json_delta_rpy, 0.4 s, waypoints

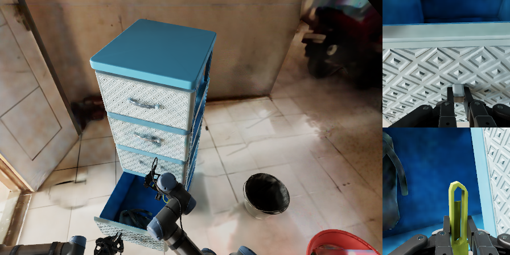R 356 -98 521, 35 18 -92, 92 -24 30, 21. L 137 85 365, 83 -10 -55, -12 -99 0, 14. Camera -200 -250 1601, 70 4 -72, 13 -99 8

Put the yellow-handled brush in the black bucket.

{"right": {"position": {"x": 20.8, "y": -172.0, "z": 7.6}, "rotation": {"roll": 1.0, "pitch": -0.6, "yaw": -5.6}, "grip": 0.01}, "left": {"position": {"x": 0.0, "y": 0.0, "z": -0.1}, "grip": 0.00}}
